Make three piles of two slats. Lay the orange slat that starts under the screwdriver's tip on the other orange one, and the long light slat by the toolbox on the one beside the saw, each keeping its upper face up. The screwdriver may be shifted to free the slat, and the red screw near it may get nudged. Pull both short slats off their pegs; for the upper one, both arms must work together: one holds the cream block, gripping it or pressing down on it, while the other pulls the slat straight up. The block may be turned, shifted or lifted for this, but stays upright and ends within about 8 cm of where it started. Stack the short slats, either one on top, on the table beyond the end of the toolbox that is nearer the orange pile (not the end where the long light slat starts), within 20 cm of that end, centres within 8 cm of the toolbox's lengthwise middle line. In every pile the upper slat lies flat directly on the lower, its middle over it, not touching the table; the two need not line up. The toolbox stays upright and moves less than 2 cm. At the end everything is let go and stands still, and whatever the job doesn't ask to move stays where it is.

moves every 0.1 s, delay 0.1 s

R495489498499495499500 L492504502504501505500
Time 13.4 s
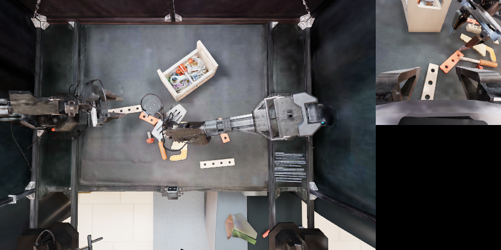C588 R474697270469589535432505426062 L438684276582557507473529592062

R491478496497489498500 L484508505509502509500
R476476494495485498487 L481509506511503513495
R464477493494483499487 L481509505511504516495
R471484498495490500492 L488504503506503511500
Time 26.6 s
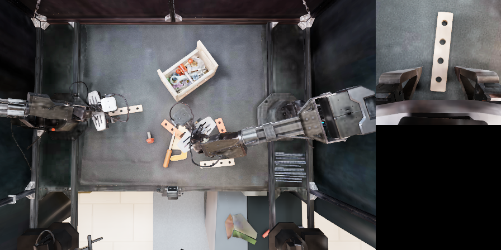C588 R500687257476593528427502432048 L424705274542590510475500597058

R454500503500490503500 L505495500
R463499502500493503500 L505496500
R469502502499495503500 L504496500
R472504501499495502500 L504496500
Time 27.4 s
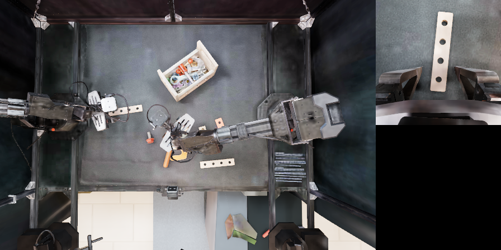C588 R482692257472593525438502421048 L424705274542590510475500597058

R486500501499498503500 L505495500
R489500501499499503500 L504496500
R491502501 L504496500
R494504501 L505495500
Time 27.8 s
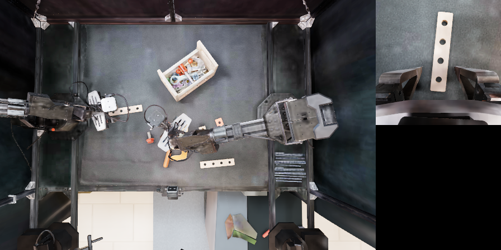C588 R480694257471593524439502420048 L424705274542590510475500597058

R494502501 L504496500
R495500502 L505496500
R496498502 L505495500
R497497502 L504496500
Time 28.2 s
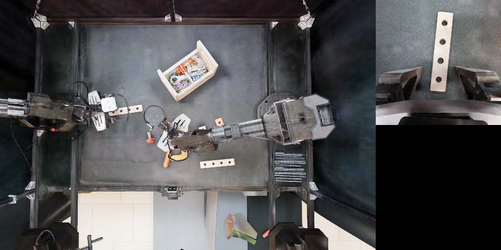C588 R479695257470593523440501420048 L424705274542590510475500597058

R496497502 L505495500
R496497502 L504496500
R497497502 L504496500
R496497501 L505495500
R496497502 L505495500
R496497502 L504496500
R496497502 L504496500
R497498502 L504496500
R497498501 L504496500
R497498501 L504496500
R498498501 L505496500
R498498501 L504496500
R498498500 L504496500
R498498500 L504496500
R498498500 L504496500
R498498500 L504496500
R498498499 L504496500
R498498500 L504497500
R498498500 L504497500
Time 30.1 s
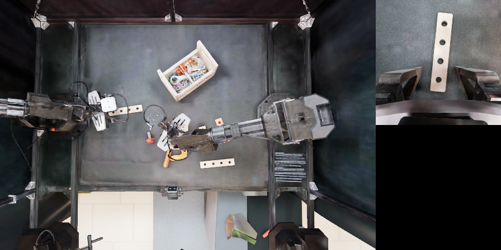C588 R479695257470592524440501420048 L424705274542590510475500597058

R499498500 L504497500
R498498499 L504497500
R498498499 L504497500
R500505499 L504497500
R501512500 L504497500
R502511500 L504497500
R502512500 L504497500
R502512500 L504497500
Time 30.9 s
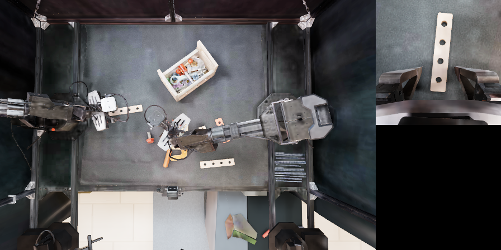C588 R479698257469592523440500420048 L424705274542590510475500597058

R502513500 L504497500
R502512500 L504496500
R502508499 L504497500
R502507499 L504497500
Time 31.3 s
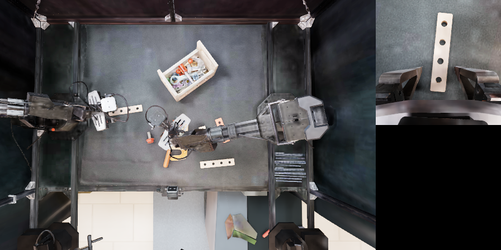C588 R479701258469592523440500420048 L424705274542590510475500597058

R501507500 L504497500
R501509499 L504497500
R501509500 L504497500
R502506500 L504497500
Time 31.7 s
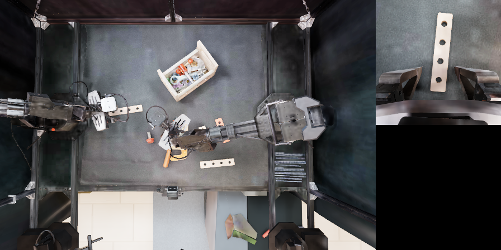C588 R478703258468592523440500420048 L424705274542590510476500597058

R503505500 L504497500
R504506499 L503497500
R503505500 L502498500
R504506500 L502498500
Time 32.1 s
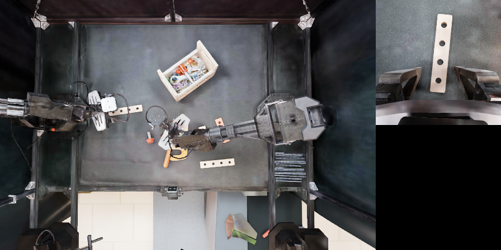C588 R478703258468592524440499420048 L424704274543590510476500597058

R504506500 L502498500
R504506500 L502498500
R504506499
R504506499
R503505499
R503505499
R503505499 L502499500
R503505499
R503505500
R503505499
R503505499
R503503499500500499465
R503502499500500499465
R503501498500500499478
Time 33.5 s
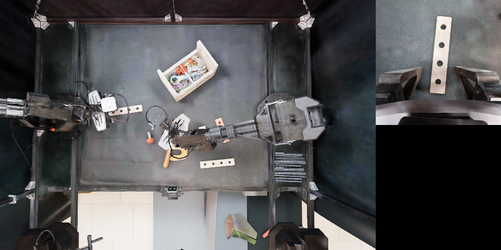C588 R478703258468592524440500420032 L425704274544589510476501597058

R503500498500500499486
R503499498500500499486
R503500498500500499486
R502500497
R502499497
R503497502
R503495506
R505494512
R505492518
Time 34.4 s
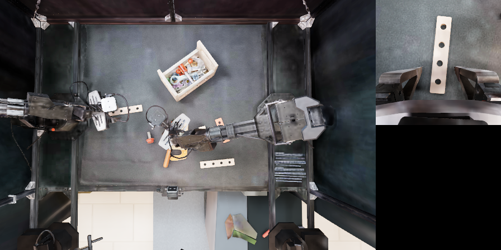C588 R478703258468592524440500420029 L425704274543589510476501597058

R504491521
R502490521
R502487517
R501484513
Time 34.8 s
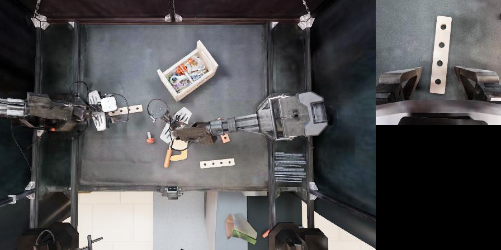C588 R480703265470592524439502421028 L425704274543589510476501597058

R506472506499502502490
R513462500499504502490
R525463495500507502490
R533470492500509502490
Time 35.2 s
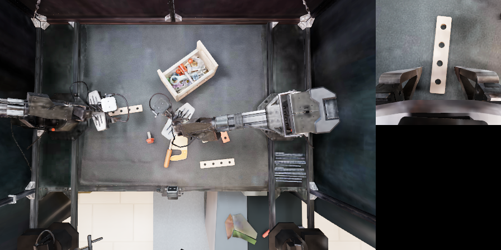C588 R484697268472592525436501423028 L425704274543589510476501597058

R537476488500509501490
R539481487500509501490
R541485488500509501490 L499501500
R542489489500510501490 L500501499
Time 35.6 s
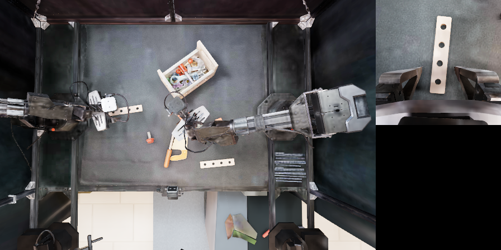C588 R497691266475592529426501433028 L425704274543589510476501597058

R542491489500510501490 L499503499
R542494489501509500490 L498504499
R542495489501509500490 L498504499
R528496492501505500490 L497503499
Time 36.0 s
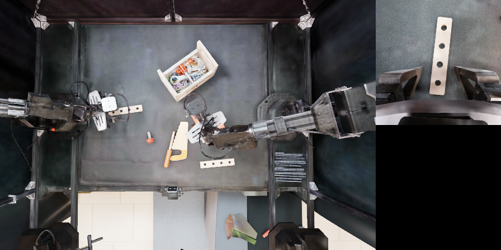C588 R512689263479592532417500444028 L425704274544589511475501597058

R529499493501505500490 L497503498
R534501493500508500490 L496504498
R538502491500509499490 L496505498499501501500
R528501492500505499490 L496504498
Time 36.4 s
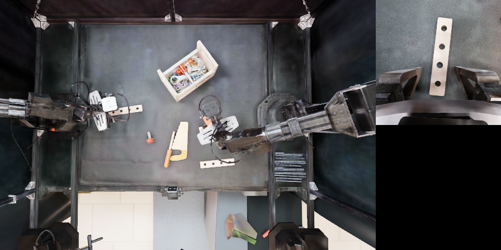C588 R523689261482592534411500454028 L426704274544589511475501597058

R524505494501503499490 L494505499
R521507495501503500490 L494505500
R521509495501503499490 L494505500
R517508496 L494505500
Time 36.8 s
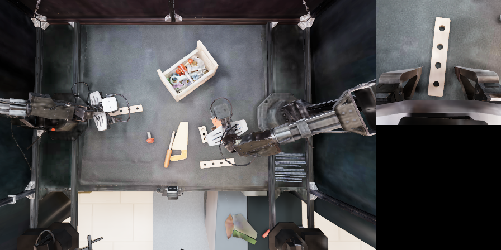C588 R532691260485592535409500460028 L426705274545589509476502597058

R514506496500501499490 L494504500
R511504497 L494504500
R507506497 L494505500
R504507498 L494505500
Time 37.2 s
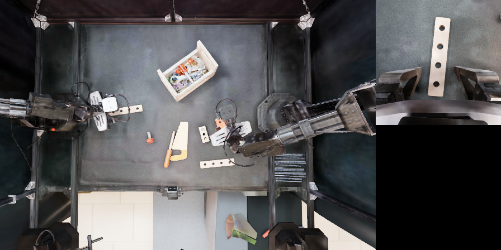C588 R535693259486592535408500462028 L426705274545589509476502597058

R503509498 L494505500
R503510499 L494505500
R503510499 L493505500
R503507499 L492505500
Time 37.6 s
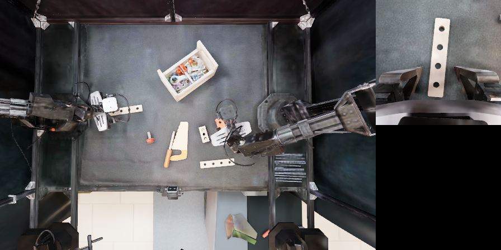C588 R536695259485593535407499462028 L426705274545589509476502597058

R502504499 L492506500
R503503499 L493505500
R503503499 L493505500
R503503499 L492506500
R503503499 L493505500
R503502500 L492505500
R503502500 L493505500
R503502500 L493505500
R502502499 L492505500
R502502500 L493505500
R502501499 L492506500500500503500
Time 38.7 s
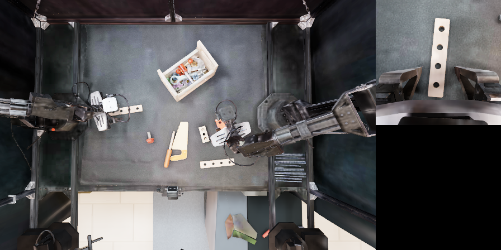C588 R536696259485593535408500461028 L426705274545589509476502597058

L492506500
L492506500
R502501500 L493505500
R503506501 L493504500500499502460
R504511501502500499490 L493504500500500502460
R503513501 L493504499499500503469
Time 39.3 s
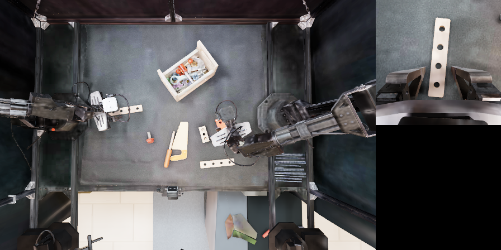C588 R537697259486592536408501462028 L426705274545589510476502597037

R502512500 L493503499499500502485
R502510500 L493503500500499502485
R501508500 L494503500500500502485
R500506500 L494503499
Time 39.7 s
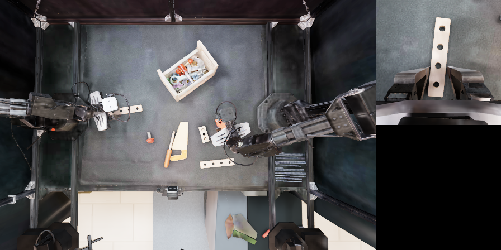C588 R537701259486592537408502461028 L426705274545589509475502597030

R500506500 L494503499
R501504500500500500515 L497491498
R500502500500500500515 L500479496
R500501500500500500512 L512472490
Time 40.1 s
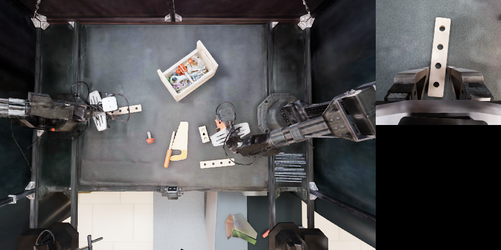C588 R537702259486592537408501461035 L425704274543590510475502597030

L523471483
L526473479
L529479478
L532484478501503500490
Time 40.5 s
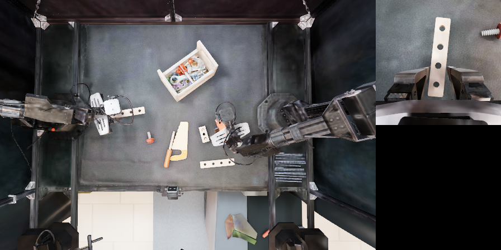C588 R537702259486592537408501461042 L432694269543590510474502597030

L534486477501503500490
L522490483
R500494500 L523492483
R500489500500501499500 L528492480
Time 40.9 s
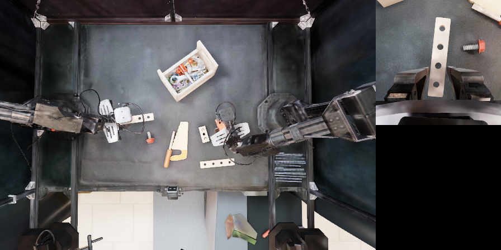C588 R537702259486592537408502462042 L442690263543590509475502597030

R499484500 L534492476
R496485499 L523494482
R491480499498502502500 L524494483
R486473499497503502500 L528493480500502499490
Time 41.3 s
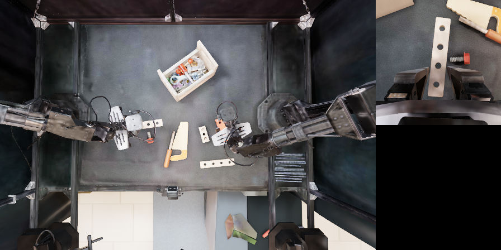C588 R538699259488592538407504462042 L452689257542590509476501597030

R484468501496504502500 L534492476
R488476502497504501500 L523494481
R485481502497504502500 L521494484
R482485502498503502500 L521495484
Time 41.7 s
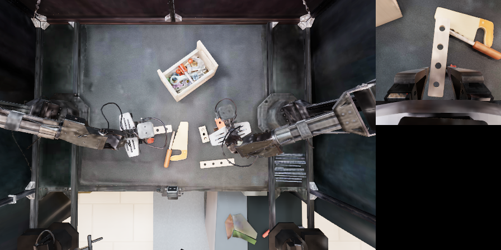C588 R535692259490593536406503465042 L461688251542590509477501597030

R480486502498502502500 L521494483
R483488502 L518494484
R486491503498502501500 L514494486
R488492502 L512495489
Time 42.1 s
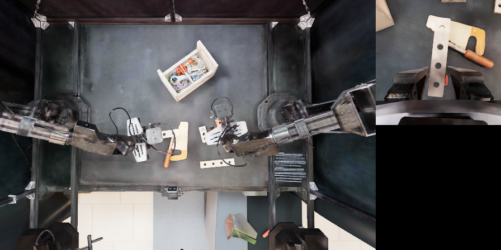C588 R531689260489593534406501467042 L468688247542590509477501597030

R489493502 L509494491500502499490
R492498501 L505494493
R493501501 L503494495
R494504501 L501495496
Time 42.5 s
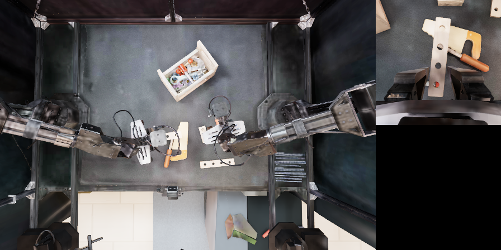C588 R529688260490594534405502468042 L470687245542590509476501597030

R495505501 L500494496
R497504502 L500495497
R497501503 L500495496
R498500503 L500495497
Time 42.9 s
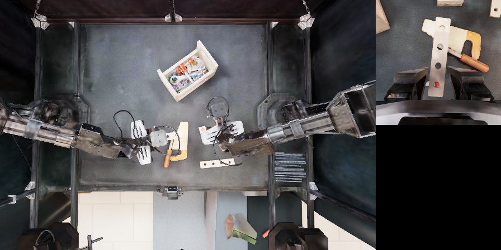C588 R528690259489594533406501467042 L471687245542590509476501597030

R499499503 L500495497
R498499502 L501494496
R499499503 L500495497
R498499503 L500495498
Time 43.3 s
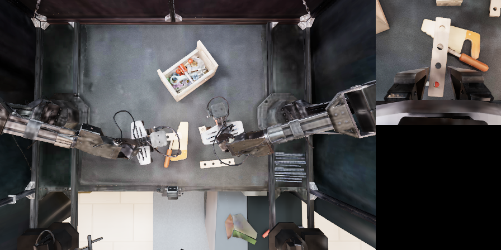C588 R528690259489594533406501467042 L471687244542590509477501597030

R498499503 L500495498
R498499503 L500495499
R499499503 L501495499
R498499503 L501495499
R498499503 L501495499
R498499502 L500496499
R498499503 L501495499
R498498503 L501495499
R498498502 L510494487
R498498502 L519495476
R498499502 L523498469
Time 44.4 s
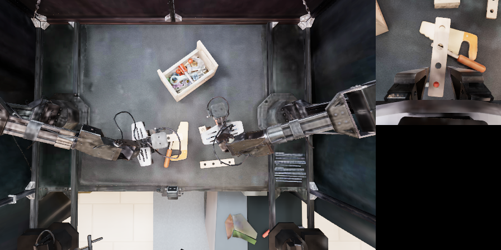C588 R528690259489594533406501467042 L473686242543590509478501597030

R498499503 L526500470
R497499503 L529499472
R499499502 L529499475
R499499502 L531499476
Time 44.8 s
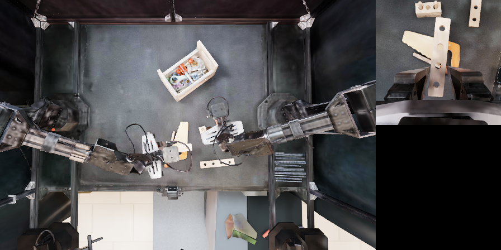C588 R528690259489594533406501467042 L482686232543590509479501598030

R498498503 L533499476
R498499503 L533498478
R498499503 L534498480
R498498502 L536497482500501500490
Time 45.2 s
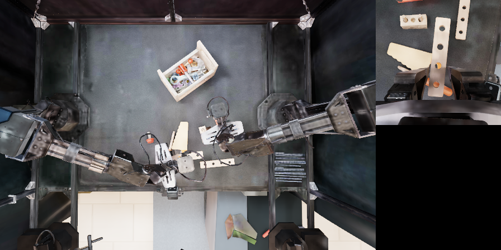C588 R528690259489594533406501467042 L493687224543590509478501598030

R499498503 L535497484
R499499503 L537495487
R498499502 L540495489
R498499502 L538496491
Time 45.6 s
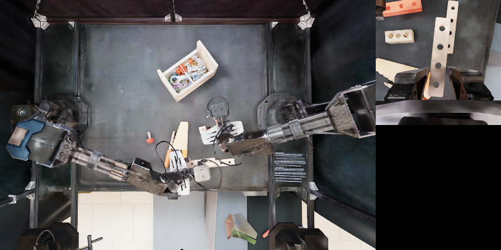C588 R528690259489594533406501467042 L506688218542590509480500598030

R498498503 L538496496499500499490
R498499503 L540495501
R498498502 L537495505
R499499503 L531497506
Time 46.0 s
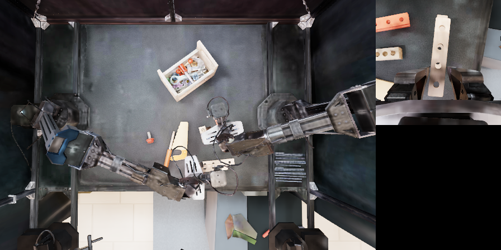C588 R528690259489594533406501467042 L518689214542590508481500598030

R499499503 L519500506
R498499503 L510503505
R498499503 L505505505
R498498502 L504506504
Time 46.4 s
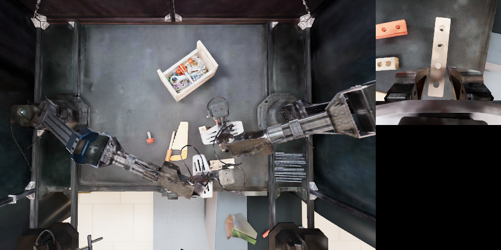C588 R528690259489594533406501467042 L524692215542590508481500598030

R498498502 L502509505
R498498502 L501510506
R498499502 L502509506
R498499502 L502506506
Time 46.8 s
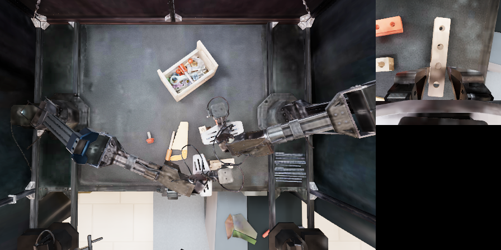C588 R528690259489594533406501467042 L524697214542590507481501598030

R499499502 L502503506
R498499503 L502502506
R498498502 L502503506
R499499503 L502502506
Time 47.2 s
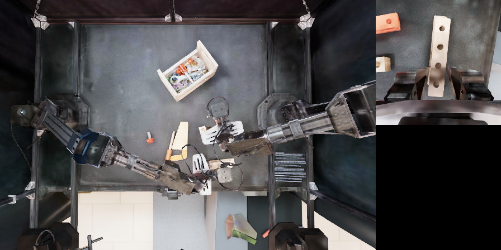C588 R528690259489594533406501467042 L524700214542590507481501598029

R499499502 L502501506
R498499502 L502502506
R498499503 L502500506
R498499503 L502497506
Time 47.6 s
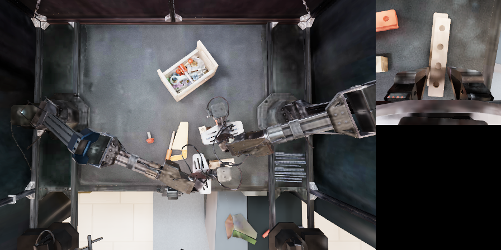C588 R528690259489594533406501467042 L524703214542590507481501598029

R498499502 L502495506
R499499503 L501495506
R498499502 L502495506
R498499502 L502494506
R499499503 L502494506
R499498503 L502494506
R498498502 L501494506
R498498503 L501494505
R498498502 L502494506
R498498502 L501494506
R497498502 L501494506
R498498503 L501488506500498499517
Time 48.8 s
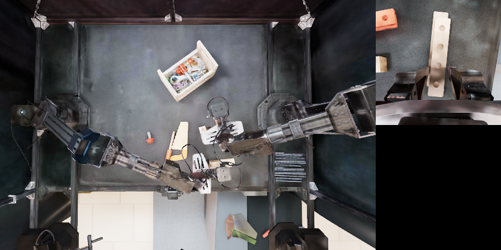C588 R528690259489594533406501467042 L524703214543590507481501598029

R498498502 L502481505499498499517
R498498502 L501481506500498499513
R499499502 L503480504
R498498502 L505481504499499497500
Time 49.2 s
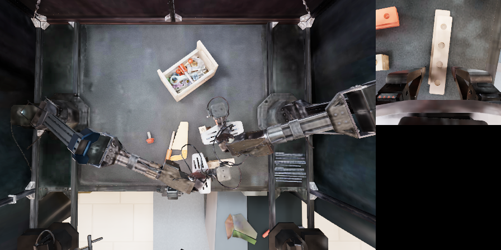C588 R528690259489594533406501467042 L523703215541591508481500598045

R498498502 L505481504499499497500
R498498502 L496472501499502496500
R498498502 L487462500500504496500
R498498503 L476456497500510493500
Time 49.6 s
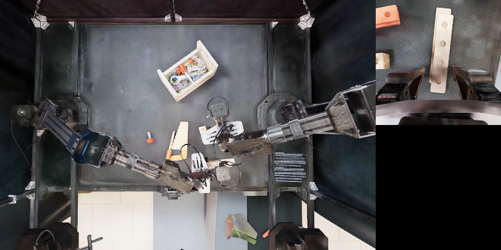C588 R528690259489594533406501467042 L522703216540591508481499598045

R498498502 L469456494500515490500
R498499502 L475465493500513491500
R491493490500502500500 L474471494499512491500
R484487478500503500500 L471476498499513491500
